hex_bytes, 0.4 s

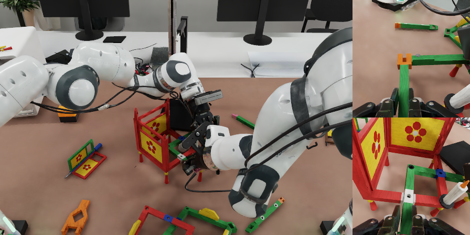R 46 733 755, -42 69 59, 68 -20 71, 18. L 141 742 870, 39 66 -64, -79 -11 -60, 16. Camera 817, 0 59 81, 100 -1 0

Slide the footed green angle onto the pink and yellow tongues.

7F78017FF80F80B809FFF7CC7D37C48647E07FEFF7
